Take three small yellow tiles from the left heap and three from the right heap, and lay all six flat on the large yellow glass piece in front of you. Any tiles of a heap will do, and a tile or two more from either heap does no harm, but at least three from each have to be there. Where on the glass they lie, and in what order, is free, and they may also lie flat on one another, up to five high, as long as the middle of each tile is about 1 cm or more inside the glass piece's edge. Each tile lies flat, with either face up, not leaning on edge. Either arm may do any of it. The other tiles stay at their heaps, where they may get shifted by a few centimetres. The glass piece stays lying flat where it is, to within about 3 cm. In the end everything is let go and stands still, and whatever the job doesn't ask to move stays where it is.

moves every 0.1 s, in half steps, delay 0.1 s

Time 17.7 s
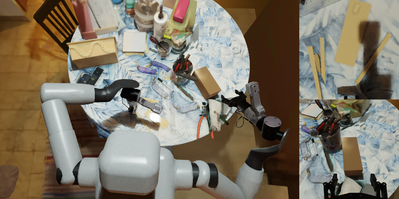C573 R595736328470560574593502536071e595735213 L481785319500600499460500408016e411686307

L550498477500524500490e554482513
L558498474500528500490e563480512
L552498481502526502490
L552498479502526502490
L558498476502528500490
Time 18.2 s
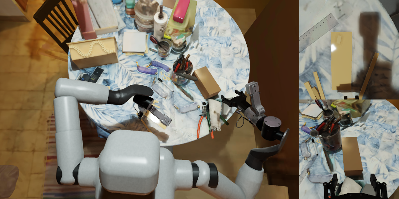C573 R595736328470560574593502536071e595735213 L494785313500600499441499419016e423684310

L552498477502524500490
L552500477502524500490
L562500474502528500490
L554500479502524500490
L550514481502522500490e544528498
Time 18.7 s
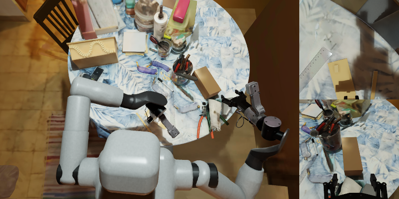C573 R595736328470560574593502536071e595735213 L509786306500600500423500437016e438685310

L552528481500522500490e544542496
L538524476496514498490
L515520492
L502526502
L500522500e496534500
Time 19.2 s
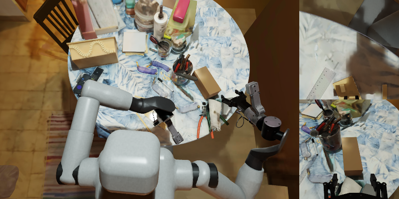C573 R595736328470560574593502536071e595735213 L515792303500600500418500443016e443690309

L500512500e492532501
L502504498500498500514
L500500502500500500509
L502498502500500500506
L500496504
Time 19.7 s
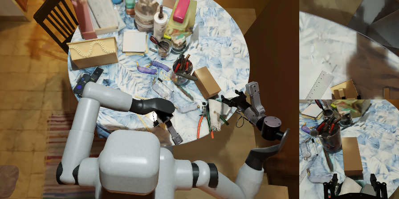C573 R595736328470560574593502536071e595735213 L515794302500600500417500444025e442694310

L500484504e490506501
L498472504e486500501
L490462503498500498492
L481452512500500500492
L487466511502500500494
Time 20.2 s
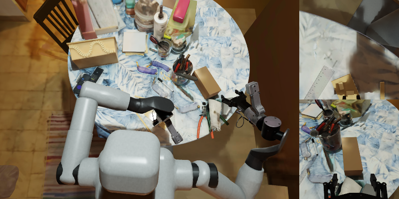C573 R595736328470560574593502536071e595735213 L512786304500600500418500443018e440693310

L496488504
hold
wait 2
Le498498500
L498500504498496498500e496498500
L498502504496490496500e492496501
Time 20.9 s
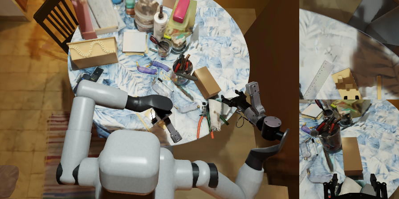C573 R595736328470560574593502536071e595735213 L512785304501600499418500443016e438690310

L497506508496486496500e490496501
L495506515494480497500e490494501
L494506519493476495500e486492501
L493506527493472495500e482492502
L491508529493466495500e480492500
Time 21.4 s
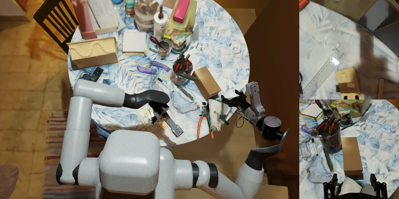C573 R595736328470560574593502536071e595735213 L512786307507599493433500426016e434689310

L490508537495462492500e478490500
L486506544495460492500e476488500
L481504550495456494500e474488501
L475504557496454496500e474488499
L468506563498452496500e474488499
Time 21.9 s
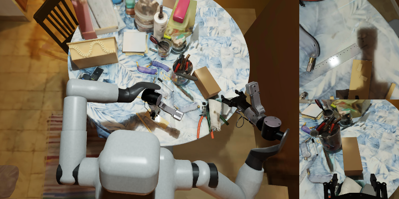C573 R595736328470560574593502536071e595735213 L509787316516598492462498407016e428686310

L460506568500450498500e472486497
L453504569500448500500e472486497
L447502570500448502500e472488497
L439502570500448504500e471488495
L432502567501448506500e473488495
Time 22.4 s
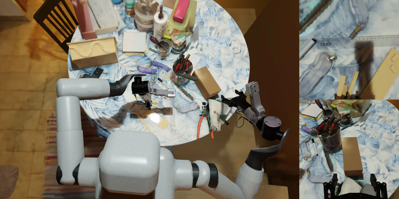C573 R595736328470560574593502536071e595735213 L495789334518598500514497401016e421683309

L426502562499448506500e473488495
L423500556499450508500e473488495
L421500552499454510500e475488492
L424498542499456508500e475490492
L421498536499458508500e475490492
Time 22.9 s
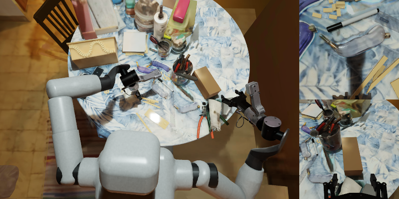C573 R595736328470560574593502536071e595735213 L478789345511599504552498415016e415680308

L424498528497462508500e477490492
L430496521495466509500e481492494
L437496516495470509500e483494494
L445496513497474508500e485494495
L455496508497478506500e487494495
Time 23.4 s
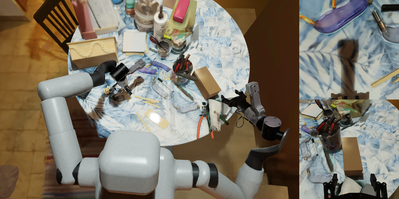C573 R595736328470560574593502536071e595735213 L460788350502600501576499435016e410678306

L465496508498482504500e489496495
L473498507498488504500e492496497
L484498504498494502500e496498498
L492498503e498498498
L496500502
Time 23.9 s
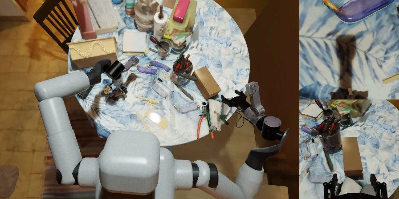C573 R595736328470560574593502536071e595735213 L456787350500600500581500441016e408678306

hold
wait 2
L500514500
L500524500
L500526496
L502522496e494524501
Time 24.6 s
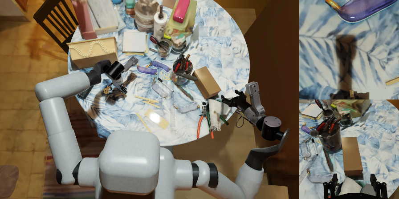C573 R595736328470560574593502536071e595735213 L455791350500600500581500441016e408680306

L502520498e492524501
L504518496
L502514498
L502514500
L502516500
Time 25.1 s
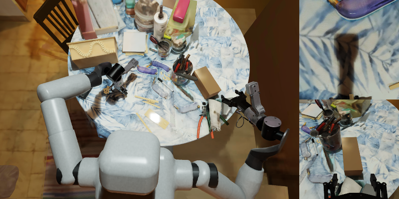C573 R595736328470560574593502536071e595735213 L455795350500600500581500442016e408684306

L502512500500500498484
L502508500500500498484
L500504496500500500493
L500504496500500500494
L500504498500500500494
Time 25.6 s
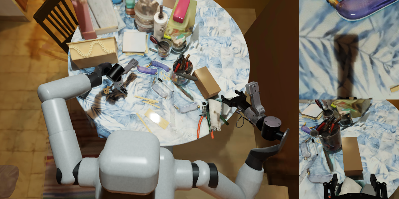C573 R595736328470560574593502536071e595735213 L456795350501600500581500442007e407683306

L500504498
L500504496
L500504496
L500504498
L500504498
L500504498
L500504498
L500504498
L500504498
L500504498
L500504498
L500504498
L500504498
L500488496
L500472496
L523452484500506500494
L545442471500512500494
L561460462500516500494
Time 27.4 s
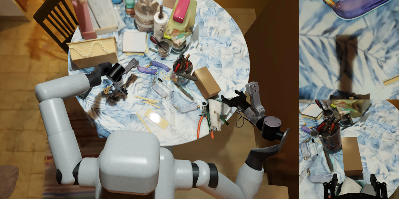C573 R595736328470560574593502536071e595735213 L461787346500600499579499438007e408680306

L563480462502518500494
L562488456500518500494
L540490474500510498494
L542494476502510498494
L553496465502514500494
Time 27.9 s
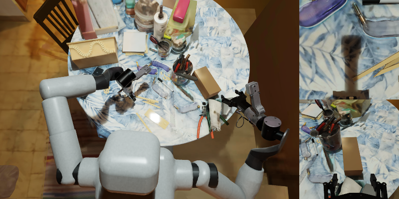C573 R595736328470560574593502536071e595735213 L471786338500600500572500431007e414677307

L566494453500518500494
L540494474500510500494
L540496474500510500494
L551496465502514500494
L564496454500516498494
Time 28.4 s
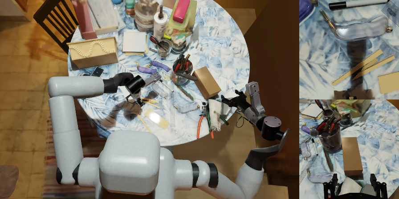C573 R595736328470560574593502536071e595735213 L483786329500600500564500423007e421676308

L539496472500510500494
L539496472500510500494
L553496463500514500494
L564496454500518500494
L539498470500510500494e520516504
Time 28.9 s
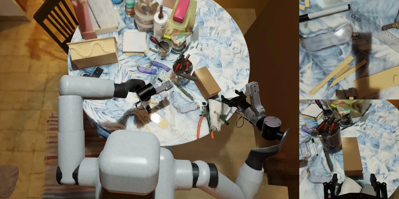C573 R595736328470560574593502536071e595735213 L496785320499600500554501416007e431677309

L539500472500510498494e517522504
L552502461498512498494
L562500454500516500494
L539500472500510500494
L538514474500510500494e520538502
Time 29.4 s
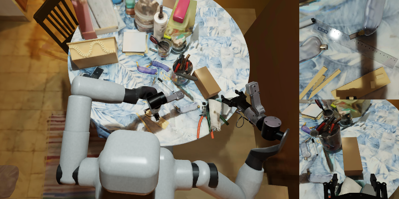C573 R595736328470560574593502536071e595735213 L507786312499600501545501411007e439681309

L541524472500510500494e524554502
L539522464498508498494
L519522486
L508526497
L502520498e492540501
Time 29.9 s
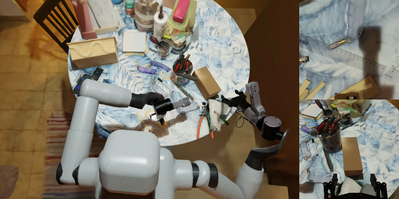C573 R595736328470560574593502536071e595735213 L512792308499600501541501409007e443689310

L502510498e488538501
L504504498498500498514
L504500500498500498509
L502496500500500498506
L502494502
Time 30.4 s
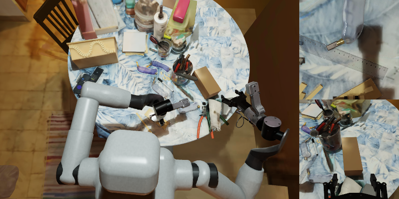C573 R595736328470560574593502536071e595735213 L512793307500600500541500409016e441693310

L502486502e494504501
L502478502e492500501
L494470501
L486460505
L491472511
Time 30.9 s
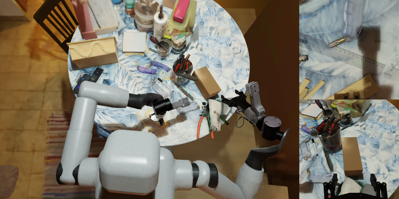C573 R595736328470560574593502536071e595735213 L511788308500600500541500409016e439692310

L499488506
hold
hold
hold
hold
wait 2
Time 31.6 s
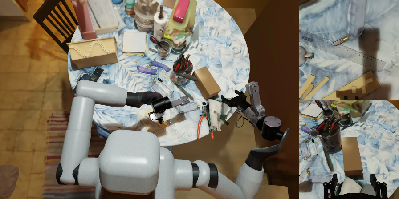C573 R595736328470560574593502536071e595735213 L511786309500600500541500409016e437690310

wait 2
L498500504e500498500
L490502519502498500500e492494501
L476504541506496499500e478488502
L460504562508494497500e466484501
L447502576510492497500e454478501
L434498585510492497500e448474499
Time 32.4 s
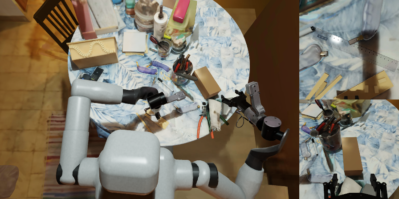C573 R595736328470560574593502536071e595735213 L502787322503600506544504410016e429686310

L422496590510494497500e439470496
L407492596512494497500e433466491
L395488593512494497500e426464485
L384484586510494499500e424464479
L375480577506496499500e423466473
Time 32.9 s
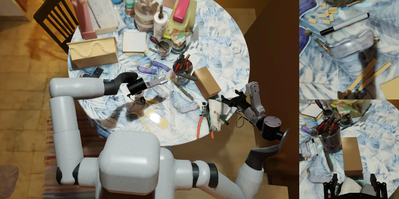C573 R595736328470560574593502536071e595735213 L481784342506599514547510412016e414679307

L366478563e420468468
L358478548502498502500e420470462
L358480532e423472457
L361482514498500504500e429478453
L363484499494500505500e433482452
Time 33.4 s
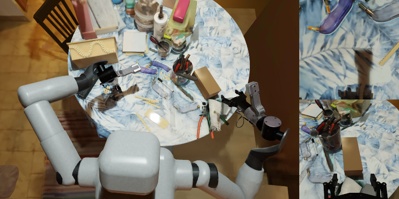C573 R595736328470560574593502536071e595735213 L442778353504599514545511412016e393671296

L372488484490498503500e439488450
L381490476490498505500e445492451
L394492468490498505500e451494453
L408496463488498503500e457498456
L422498463488498501500e464500461
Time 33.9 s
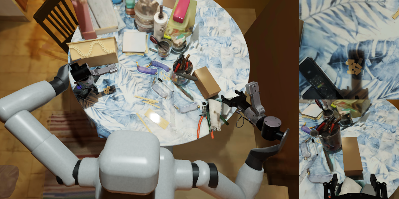C573 R595736328470560574593502536071e595735213 L416776346501600505545504411016e381669286

L439500468492498501500e473500469
L455500476494500501500e480500476
L476500484e489502487
L489500495e496500496
hold
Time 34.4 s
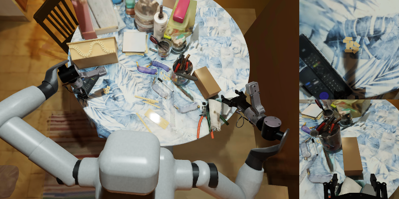C573 R595736328470560574593502536071e595735214 L407776341501600500546500411016e376669280

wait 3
R498500502500500502500e500502502
R491500513503496508500e499506512
R480500526504494516500e500512524
R468498539506490523500e500516538
R459494550509486529500e499520550
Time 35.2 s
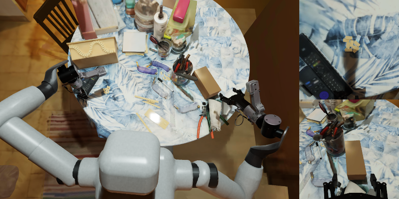C573 R591736332460554574591511541071e595737218 L407776341500600500545500411016e376669280

R452490561510484535500e498520562
R443482570510480539500e499520572
R437474577512478539500e498516583
R432464581512478539500e497510591
R428456583512476539500e497502597
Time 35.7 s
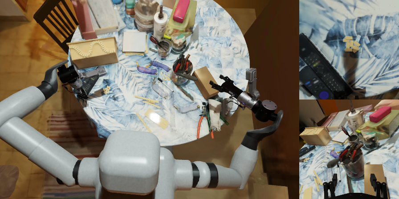C573 R574730352430526567571537560071e594740239 L407776341500600500545500411016e376669280

R428448585512476539500e496492601
R432440585510476535500e496482603
R438434584509478531500e496470603
R446428582509482527500e496460599
R455428577508486523500e497452593
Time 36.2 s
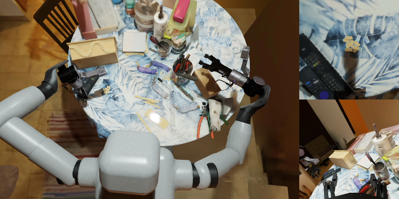C573 R558714373415497553544550575071e594733263 L407776341500600500545500411016e376669280

R465424574508488519500e496444585
R477426571507492513500e496436579
R488422565507496509500e497434569
R500424558507500507500e496434559
R509426549509502505500e497436549
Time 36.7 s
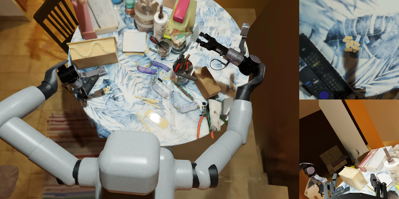C573 R554696389414484548535549579071e593719280 L407776341500600500545500411016e376669280

R514432543506504503500e498440538
R518440536506506501500e497448530
R519450528506506501500e498456522
R514460519504504502500e499468514
R509476511e499480508
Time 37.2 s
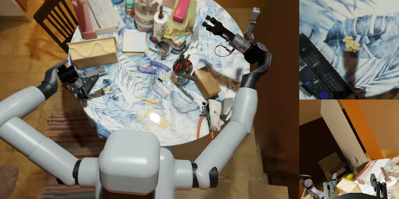C573 R558685396416480551537547580071e592709286 L407776341500600500545500411016e376669280

R504488504e500492502
hold
hold
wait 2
R488510503500500498500e498502500
R461540510497496488500e491504509
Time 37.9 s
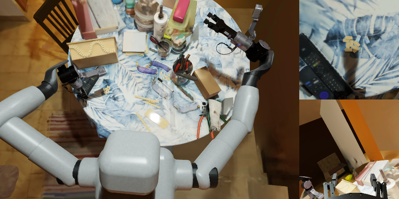C573 R557685397416482551538546580071e590707289 L407776341500600500545500411016e376669280

R419584514491490475500e476502520
R385620513489484465500e465502530
R362652506487476453500e453500537
R348674491486470443500e442498542
R351686475490466437500e438496540
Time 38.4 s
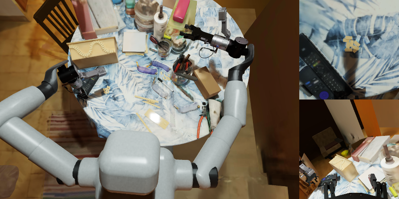C573 R525723398409524533540538583071e580707296 L407776341500600500545500411016e376669280

R365694455493460430500e431494539
R392694442496456422500e427492537
R422680439502454419500e423488534
R454658442508452421500e423486530
R487634453510450423500e422484524
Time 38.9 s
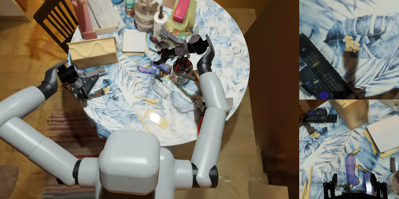C573 R506767385436577505525515596071e563705304 L407776341500600500545500411016e376669280

R511602467511452425500e422482520
R526570483513456430500e429482515
R532542497514460440500e441484510
R535524505511468451500e450488505
R527510509508478463500e462490504
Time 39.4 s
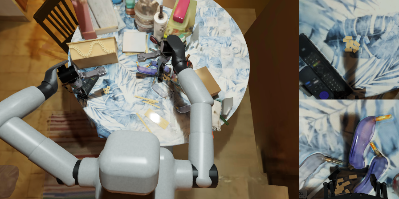C573 R513785381493600501488498599071e548701308 L407776341500600500545500411016e376669280

R517502508506488479500e478494502
R506498503503494492500e496498500
hold
hold
hold
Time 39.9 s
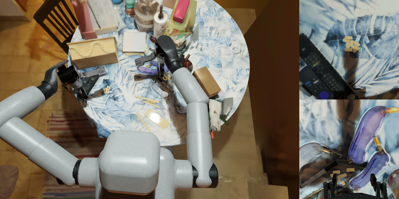C573 R514784382499600503484497599071e544701308 L407776341500600500545500411016e376669280

hold
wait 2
R504510500500500500460
R506518497500500500460
R508522497500500500468
R508524499500500500486
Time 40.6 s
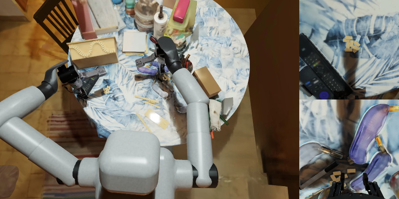C573 R515787381499600503484497599031e544702308 L407776341500600500545500411016e376669280

R506524499500500500495
R504524498
R502524498
R500524500
R500522498e482506498
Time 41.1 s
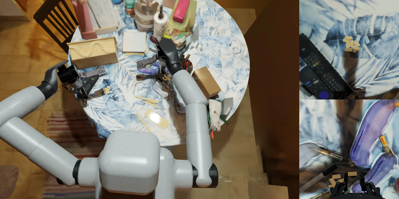C573 R516791382499600503484497599024e543704307 L407776341500600500545500411016e376669280

R501524494
R503526492
R503526490e492510499
R503524490
R503526490
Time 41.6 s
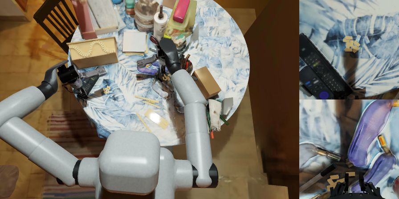C573 R516791382499600504484496599022e542703308 L407776341500600500545500411016e376669280

R501526490
R503526490
R503526490
R503526490498500498478
R503526488498500498478
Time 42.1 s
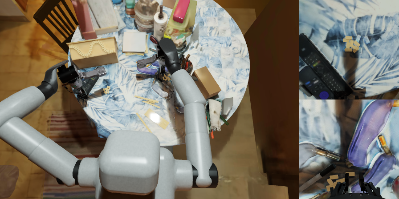C573 R516792382499600504484496599006e541704307 L407776341500600500545500411016e376669280

R503524486496500498489e494512497
R501510494
hold
hold
R498488500
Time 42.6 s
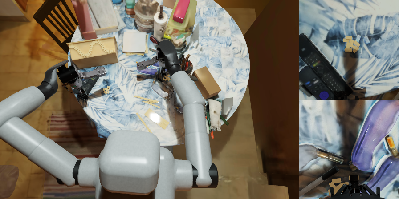C573 R516794381499600502485498599000e542704307 L407776341500600500545500411016e376669280

R498478500
R496472502
R492470503
R490470503
R492468505
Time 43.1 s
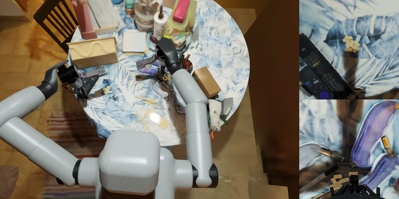C573 R515788381500600502484498599000e543701308 L407776341500600500545500411016e376669280

R496480502
R498492502
hold
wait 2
R502504502502500500529
R504510500502500500529
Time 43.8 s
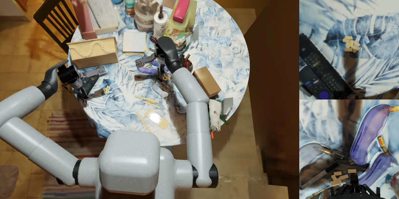C573 R515787381499600503484497599016e544700308 L407776341500600500545500411016e376669280

R506514497500500500521
R504510498498500500505
R504510500
R502510498
R502512498
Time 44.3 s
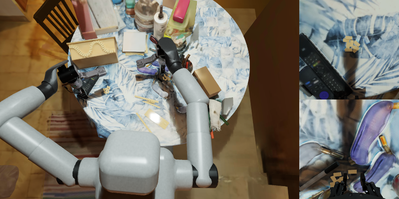C573 R516789381499600502485498599028e544701308 L407776341500600500545500411016e376669280

R502512500
R502510500
R500508498
R500508500
R500510500
